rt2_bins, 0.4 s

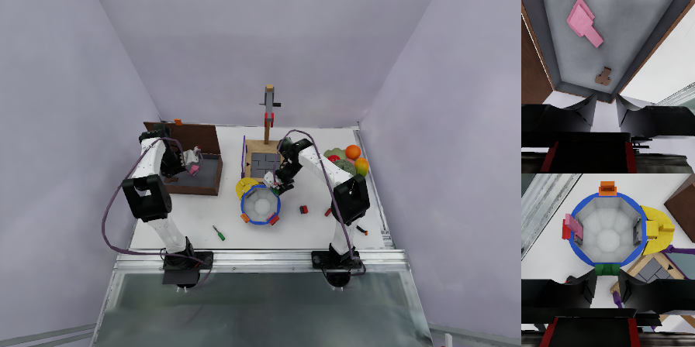R 269 -59 138, -35 52 -78, 76 64 8, 44. L 358 414 132, 8 -1 -100, -96 -28 -7, 41. Camera -132 25 973, 50 -2 -87, -1 -100 2

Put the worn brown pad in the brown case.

0 128 127 128 128 128 128 255 128 121 129 82 109 159 138
